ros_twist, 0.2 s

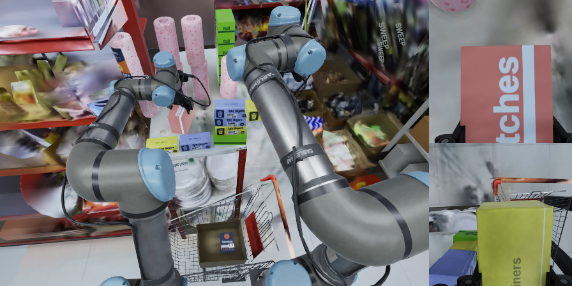R 510 -268 272, -1 0 -100, -100 1 1, 57. L 726 63 90, 20 -7 -98, -29 -96 1, 77. Camera -93 -55 830, 64 -3 -77, -8 -100 -3

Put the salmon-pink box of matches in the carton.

right_twist: {linear: {x: 0.000, y: 0.000, z: 0.000}, angular: {x: 0.00, y: 0.00, z: 0.00}}
right_gripper: {position: 0.017}
left_twist: {linear: {x: -0.011, y: 0.000, z: 0.055}, angular: {x: -0.01, y: -0.01, z: -0.01}}
left_gripper: {position: 0.036}
